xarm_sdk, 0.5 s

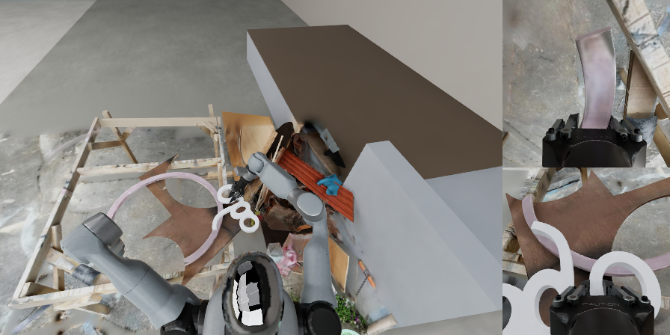R 570 123 91, -20 49 -85, 93 38 0, 23. L 271 675 -13, 19 42 -89, -91 41 0, 40. Camera -75 14 1126, 65 0 -76, 2 -100 2
right.set_servo_cartesian([569.6, 123.1, 91.3, -180.0, -32.0, 112.2])
right.set_gripper_position(191)
left.set_servo_cartesian([271.4, 675.5, -12.6, -179.8, 27.2, -114.2])
left.set_gripper_position(333)

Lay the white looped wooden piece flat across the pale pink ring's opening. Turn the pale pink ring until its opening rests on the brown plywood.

right.set_servo_cartesian([569.7, 123.0, 91.5, -180.1, -32.1, 112.3])
right.set_gripper_position(0)
left.set_servo_cartesian([260.8, 553.3, -6.9, -180.2, 26.9, -92.1])
left.set_gripper_position(0)
